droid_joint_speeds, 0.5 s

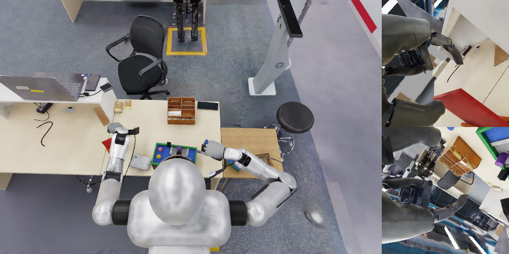R joints -45 -46 57 -117 56 19 -20, 343 -127 261, 44 15 -88, 22 94 27, 86, tips 53 94 121, 46 197 108, 15 109 55, -1 115 59, -24 114 57. L joints -40 16 -15 -64 -77 -47 31, 524 436 145, -15 50 -85, -90 -42 -9, 62, tips 46 -110 105, 47 -171 129, 17 -105 64, 1 -110 63, -23 -110 63. Camera -118 -38 1402, 48 0 -88, 1 -100 0

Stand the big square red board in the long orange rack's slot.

[0.00, 0.00, 0.00, 0.00, 0.00, 0.00, 0.00, 0.05, 0.000, 0.000, 0.000, 0.000, 0.000, 0.000, 0.000, 0.000, 0.000, 0.000, 0.000, 0.000, 0.000, 0.000, 0.000, -0.12, -0.05, 0.01, -0.16, 0.01, -0.28, 0.06, 0.00, 0.005, 0.020, 0.015, 0.003, -0.033, -0.010, 0.000, 0.000, 0.000, 0.000, 0.000, 0.000, 0.000, 0.000, 0.000]
